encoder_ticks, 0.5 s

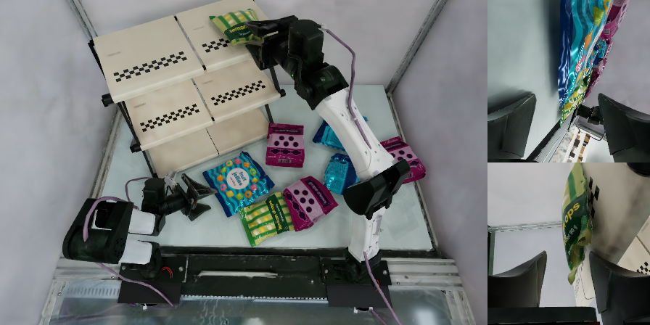R joints 31 111 130 -26 6 90, 483 6 472, 89 43 -11, -10 -5 -99, 57. L joints -5 80 4 41 42 -67, 220 148 46, 56 -72 -42, 28 -32 91, 83. Camera -171 6 950, 51 3 -86, 2 -100 -2
2403,3311,3522,1755,2111,3074,57,1987,2959,2095,2513,2523,1286,83

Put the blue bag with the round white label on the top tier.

2391,3005,3223,1665,2130,2882,84,1837,3159,2189,2699,2382,1176,84
